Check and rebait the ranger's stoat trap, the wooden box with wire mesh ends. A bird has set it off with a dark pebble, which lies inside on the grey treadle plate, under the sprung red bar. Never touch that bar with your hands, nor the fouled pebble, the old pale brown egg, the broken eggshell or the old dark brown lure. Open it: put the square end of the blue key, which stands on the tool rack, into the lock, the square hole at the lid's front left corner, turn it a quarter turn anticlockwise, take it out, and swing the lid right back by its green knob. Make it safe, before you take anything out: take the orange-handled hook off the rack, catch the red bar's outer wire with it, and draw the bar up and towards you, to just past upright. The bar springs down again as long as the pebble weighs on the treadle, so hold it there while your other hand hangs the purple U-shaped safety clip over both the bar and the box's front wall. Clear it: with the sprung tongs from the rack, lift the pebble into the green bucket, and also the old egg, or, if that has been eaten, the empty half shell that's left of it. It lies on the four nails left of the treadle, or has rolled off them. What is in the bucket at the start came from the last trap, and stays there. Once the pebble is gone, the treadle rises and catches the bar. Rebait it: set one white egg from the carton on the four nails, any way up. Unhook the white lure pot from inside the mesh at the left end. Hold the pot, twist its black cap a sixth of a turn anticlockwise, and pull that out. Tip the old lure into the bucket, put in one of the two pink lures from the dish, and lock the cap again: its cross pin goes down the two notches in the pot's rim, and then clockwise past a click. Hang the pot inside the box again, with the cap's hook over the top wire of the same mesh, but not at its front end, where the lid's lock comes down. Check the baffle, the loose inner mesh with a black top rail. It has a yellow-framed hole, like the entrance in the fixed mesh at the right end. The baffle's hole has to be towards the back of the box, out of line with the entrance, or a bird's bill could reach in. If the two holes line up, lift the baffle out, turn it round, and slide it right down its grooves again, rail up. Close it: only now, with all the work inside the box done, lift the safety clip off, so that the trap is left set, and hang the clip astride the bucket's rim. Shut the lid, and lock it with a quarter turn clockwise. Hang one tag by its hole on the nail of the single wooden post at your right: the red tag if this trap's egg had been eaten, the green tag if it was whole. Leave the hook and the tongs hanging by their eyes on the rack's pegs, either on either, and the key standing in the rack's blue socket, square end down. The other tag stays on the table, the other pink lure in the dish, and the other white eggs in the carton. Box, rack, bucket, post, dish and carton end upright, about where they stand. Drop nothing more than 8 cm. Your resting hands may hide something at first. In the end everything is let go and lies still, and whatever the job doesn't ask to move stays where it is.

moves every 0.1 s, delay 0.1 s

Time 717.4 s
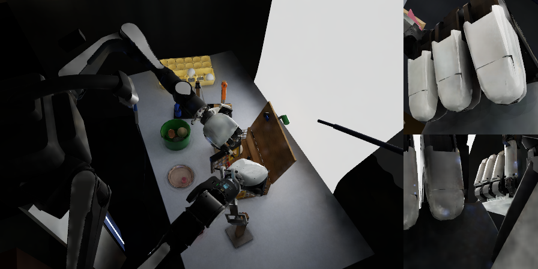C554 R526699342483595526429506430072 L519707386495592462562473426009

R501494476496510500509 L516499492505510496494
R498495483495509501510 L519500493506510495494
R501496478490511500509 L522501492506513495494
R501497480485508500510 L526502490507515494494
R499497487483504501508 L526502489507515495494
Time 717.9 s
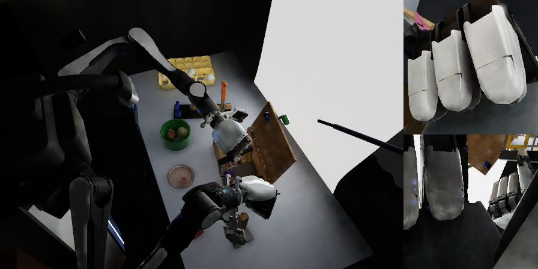C554 R528698325488599511414495449082 L528708382496596474541478411009

R499497496489500501507 L517501492504509497494
R499498499489499501507 L515503493504508497494
R500499497488499501506 L514506493505508497494
R500500495487499501506 L515507494505508498494
R500500498491499501505 L511505495504506498494
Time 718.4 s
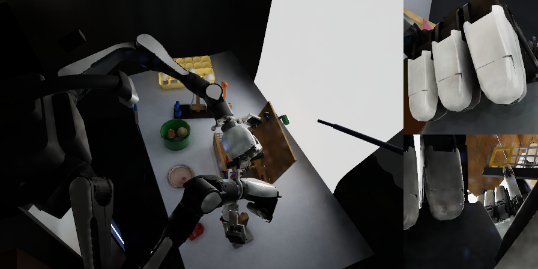C554 R528697323487599493414486451086 L534711380495598481527483405009

R500500497491499500506 L507505497503504499494
R500500498492499500505 L504505498502503499494
R500500498492499501505 L503506499502502499494
R499500498493499501500 L502507500502502500494
R500500498493499501500 L502507500502502500494
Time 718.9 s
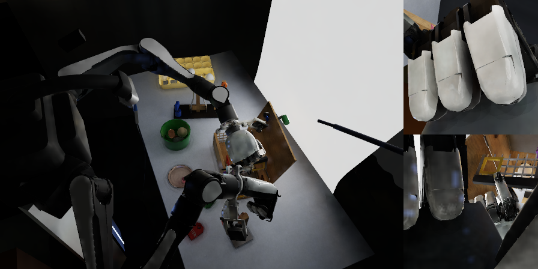C554 R529697321487597481414479453088 L537713378495599485522487403009

R500500497493500501500 L503507500502502499494
R500500498495500501500 L503505500
R500500499497500500500 L501502500
L501500500
hold
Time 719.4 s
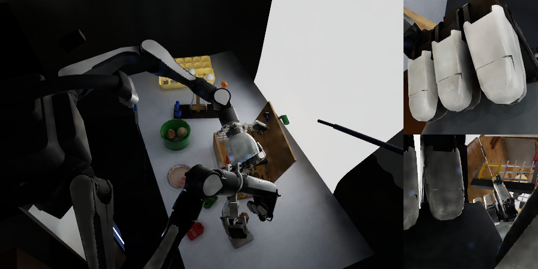C554 R529696320487596474414476454088 L537716378494599487520489403009

hold
hold
L501502500
L501505500
L500507500
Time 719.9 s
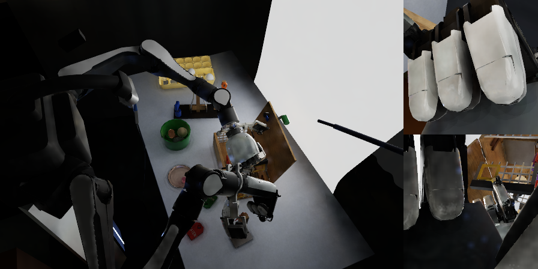C554 R529697320487595473414475454088 L537717378495599488519489403009

L500507500
L501506500
L501506500
L501506500
L500507500500499499494
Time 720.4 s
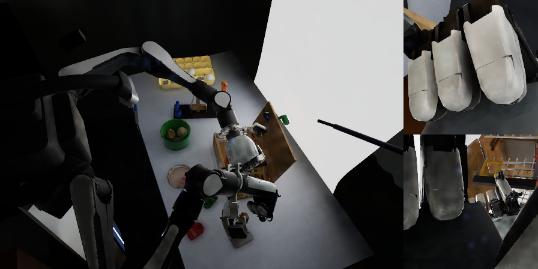C554 R529697320487595473414475454088 L537719378495599488519489403009

L500506500
L497506500
L495504499
L494503499
L499503501499500504494
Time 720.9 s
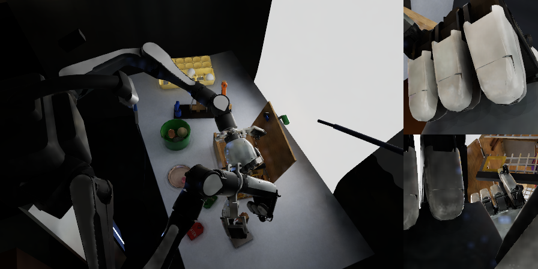C554 R529697320487595473414475454088 L536722378496599488520489403009

L502505501498500508494
L502504501499500507494
L502504498499500506494
L503504498498500506494
L503504498498500507494
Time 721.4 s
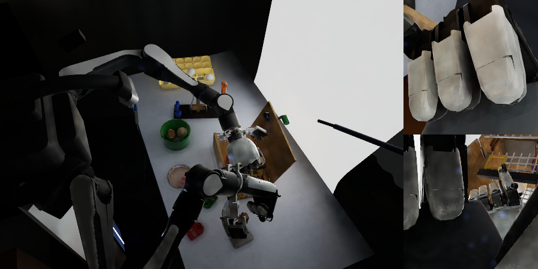C554 R529697320487595473414475454088 L537724379488598487521489403009

L502505499499500504494
L500506499
L499507499
L500506500
L500506500
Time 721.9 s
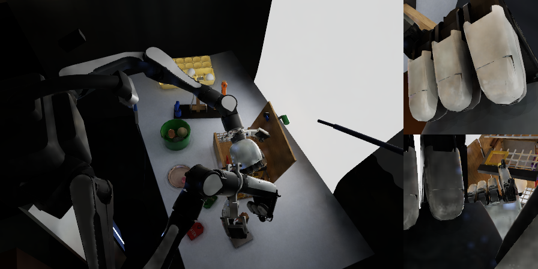C554 R529697320487595473414475454088 L538727379483598485522489403009

L500506499
L500506499
L500507500
L500507499
L500507499
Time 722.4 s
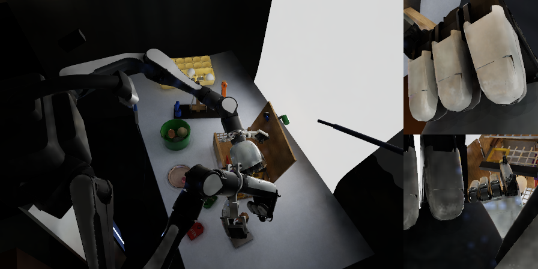C554 R529697320487595473414475454088 L538729379484598485522489403009

L500504498
hold
hold
hold
L500503499
L499505499
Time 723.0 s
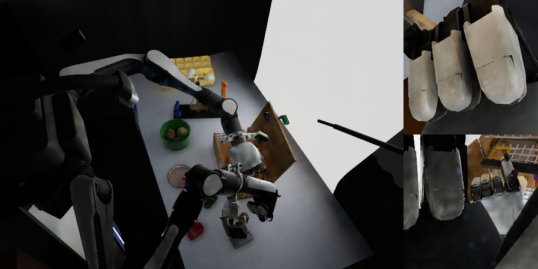C554 R529697320487595473414475454088 L538731379483597485522489403009

L499506499
L499508498
L500507499
L500507499
L500507499
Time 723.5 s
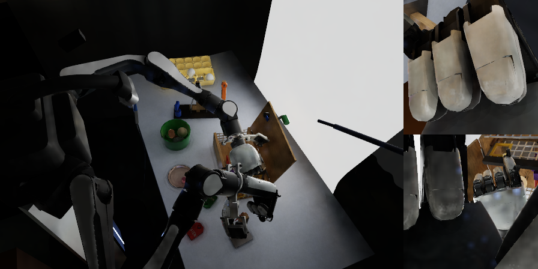C554 R529697320487595473414475454088 L538733379483597485522489403009

L499507499
L499507499
L499507499
L500507499
L500507499
